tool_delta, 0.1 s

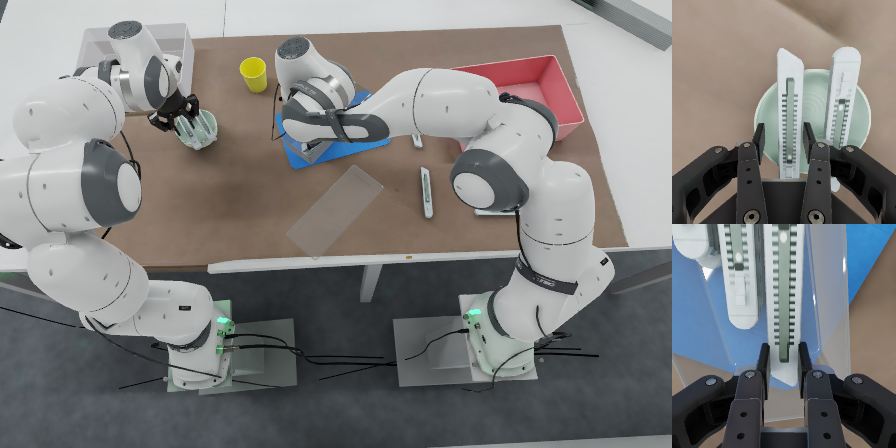R -96 970 631, 1 100 0, 66 0 -75, 23. L -446 958 676, -1 100 0, 85 1 52, 41. Camera 1026, -2 93 37, 100 2 0

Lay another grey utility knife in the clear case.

R500500500500500500482 L501500499500500500496
